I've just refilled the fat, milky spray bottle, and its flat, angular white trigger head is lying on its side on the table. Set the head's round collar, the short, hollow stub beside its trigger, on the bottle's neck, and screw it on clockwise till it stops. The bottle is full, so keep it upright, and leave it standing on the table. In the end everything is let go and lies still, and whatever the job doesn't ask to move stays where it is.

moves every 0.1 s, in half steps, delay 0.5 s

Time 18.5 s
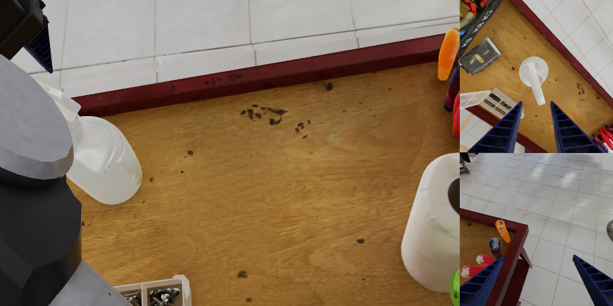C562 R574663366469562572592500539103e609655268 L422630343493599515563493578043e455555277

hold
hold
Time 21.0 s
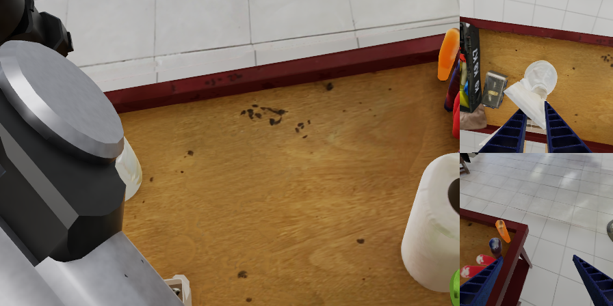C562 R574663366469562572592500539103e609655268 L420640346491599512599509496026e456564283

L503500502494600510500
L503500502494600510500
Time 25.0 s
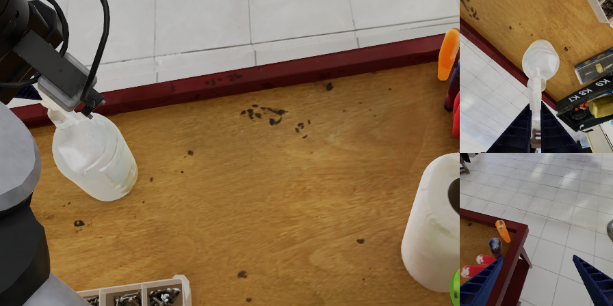C562 R574663366469562572592500539103e609655268 L420640346493599512440505420013e450561276

L503512495496528503490
L503512495496528503490
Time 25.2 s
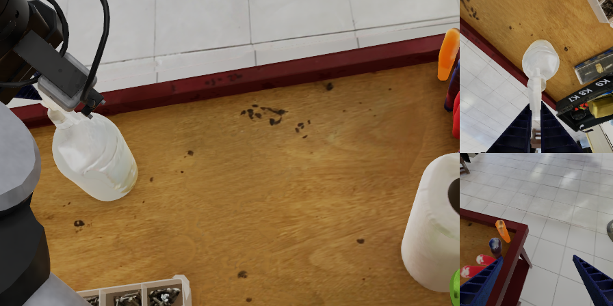C562 R574663366469562572592500539103e609655268 L419641346493599512440505420013e450561276

L504514493495528502490
L506514494495528502490
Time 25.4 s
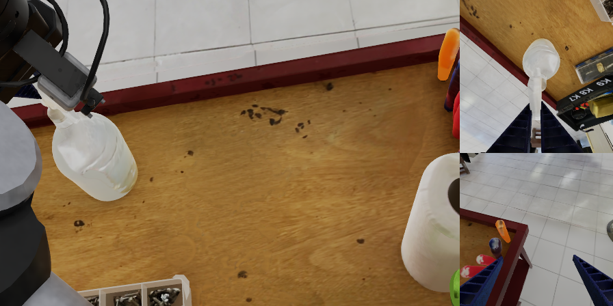C562 R574663366469562572592500539103e609655268 L419641347492599513437505422014e450561276

L506514494495528502490
L505516491495528502490
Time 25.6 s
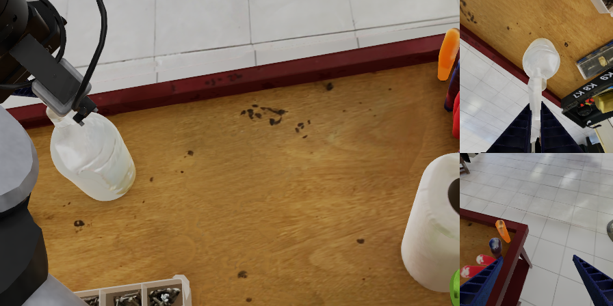C562 R574663366469562572592500539103e609655268 L419640347492599513430504429013e449561275

L503516490494528503490
L502516488492528502490
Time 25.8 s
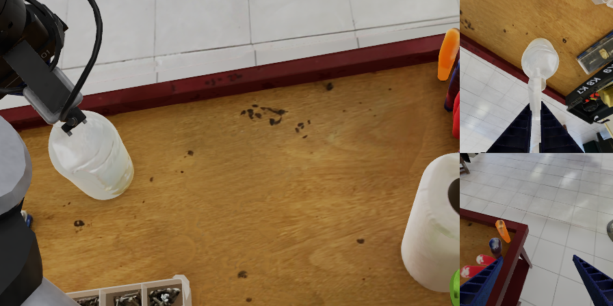C562 R574663366469562572592500539103e609655268 L418640347492599514422502437013e449561275

L501516487492528502490
L498516487494526503490
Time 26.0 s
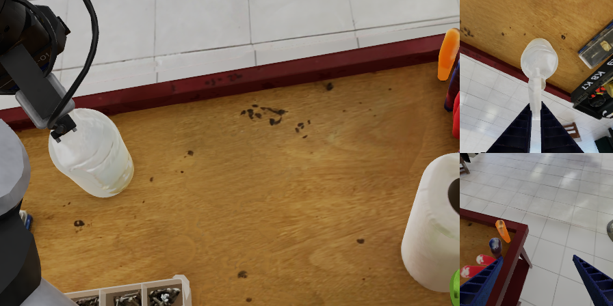C562 R574663366469562572592500539103e609655268 L419641348493599514415501448013e448562275

L499516486494514503490
L499516486495504502490
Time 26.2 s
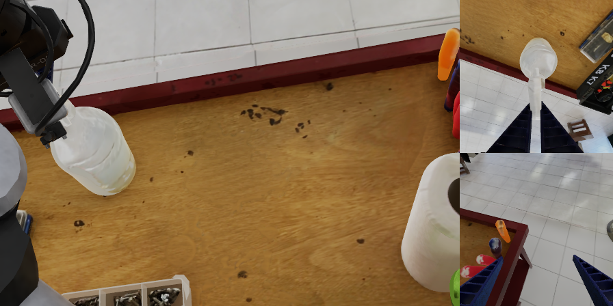C562 R574663366469562572592500539103e609655268 L419641348493599515411500454013e448562275

L499516486493502501490
L499516486493500501490
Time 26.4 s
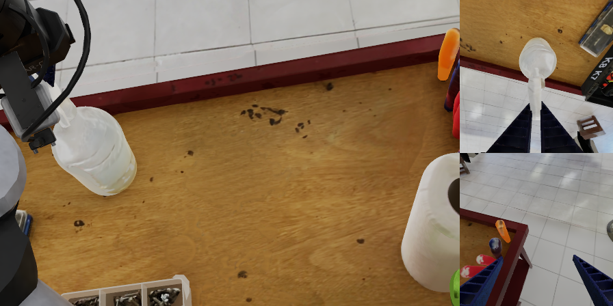C562 R574663366469562572592500539103e609655268 L419641348493599515406499466013e448562275

L500500500500500500490
hold
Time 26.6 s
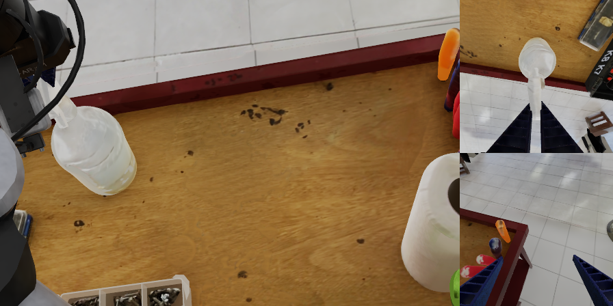C562 R574663366469562572592500539103e609655268 L419641348493599515405498470013e448562274

L501500498
hold
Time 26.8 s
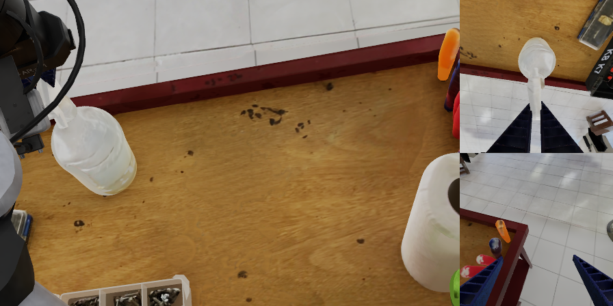C562 R574663366469562572592500539103e609655268 L419641348493599514405498470013e448563275

hold
hold
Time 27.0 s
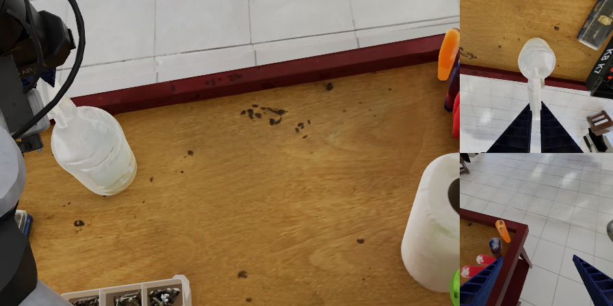C562 R574663366469562572592500539103e609655268 L419640348493599514405498470013e448562275

hold
hold
L499502497500500500530
L499502497500500500531
L500500500500500500523
L498498503500500500505
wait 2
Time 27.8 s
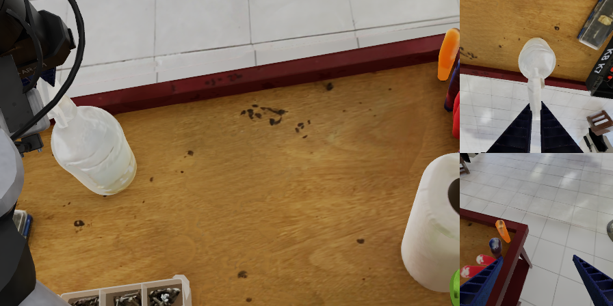C562 R574663366469562572592500539103e609655268 L420641348493599514405498470028e448562274

hold
L504482497500500500515
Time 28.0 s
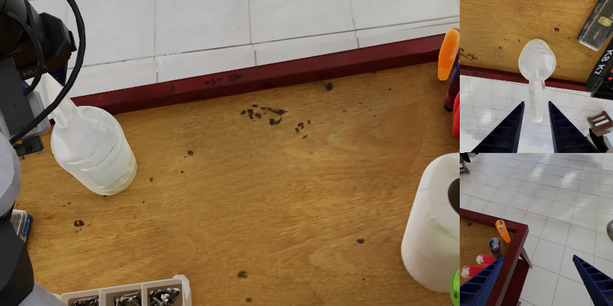C562 R574663366469562572592500539103e609655268 L420641348493599514405498470042e448562275

L506464494500500500515
L505456491505500503508
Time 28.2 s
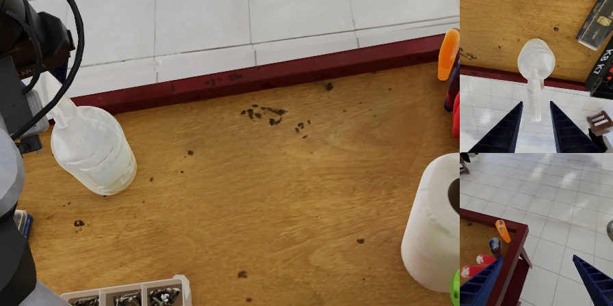C562 R574663366469562572592500539103e609655268 L419641348493599514405497470042e448563275

L504458489508500507500
L510460487511500509500
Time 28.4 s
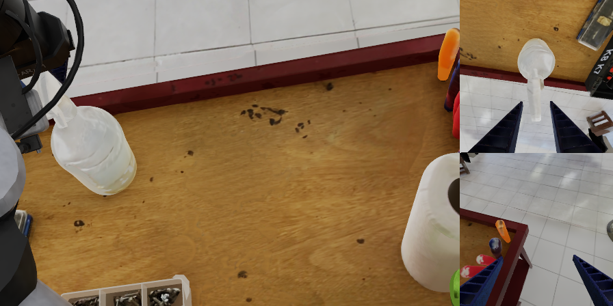C562 R574663366469562572592500539103e609655268 L419640348493599514405498470045e448562275

L511462488511500509500
L513462484512502507500
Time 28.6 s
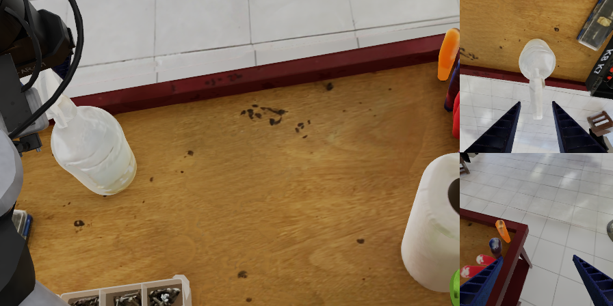C562 R574663366469562572592500539103e609655268 L420637347493599514404498470055e448561273

L512462486514502508500
L508478491507502504500
